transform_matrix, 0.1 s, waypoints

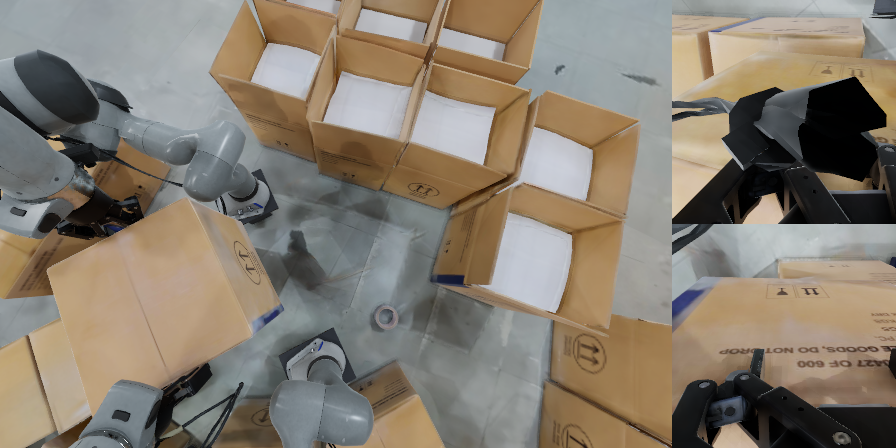R -196 -136 637, -1 14 -99, -100 -6 0, 87. L -216 217 647, -25 -14 -96, 96 5 -26, 44. Camera 184 -78 1204, 8 17 -98, 90 -44 0
right matrix: 0.058 -0.998 -0.011 -0.196 -0.989 -0.059 0.138 -0.136 -0.138 0.003 -0.990 0.637; gripper: 0.087
left matrix: -0.086 0.964 -0.250 -0.216 0.988 0.051 -0.145 0.217 -0.127 -0.260 -0.957 0.647; gripper: 0.044

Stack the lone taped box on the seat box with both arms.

right matrix: 0.104 -0.995 -0.003 -0.229 -0.979 -0.103 0.173 -0.112 -0.172 -0.015 -0.985 0.646; gripper: 0.088
left matrix: -0.131 0.966 -0.224 -0.245 0.975 0.085 -0.205 0.205 -0.179 -0.246 -0.953 0.655; gripper: 0.043
